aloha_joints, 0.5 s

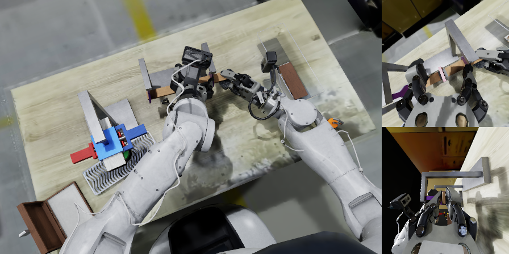R joints 98 57 -99 -81 33 -13 30, 522 -254 136, 85 52 -1, 0 -1 -100, 8. L joints 36 -97 -27 -71 67 25 -48, 539 -164 170, 73 -38 -57, -56 -81 -17, 90. Camera 219 -15 908, 24 -11 -96, -40 -91 0
[0.631, -1.692, -0.468, -1.231, 1.173, 0.439, -0.841, 0.75, 1.715, 0.988, -1.726, -1.406, 0.570, -0.226, 0.520, 0.07]

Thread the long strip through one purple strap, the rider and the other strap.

[0.631, -1.692, -0.468, -1.232, 1.173, 0.439, -0.841, 0.75, 1.716, 0.999, -1.736, -1.418, 0.556, -0.218, 0.499, 0.00]
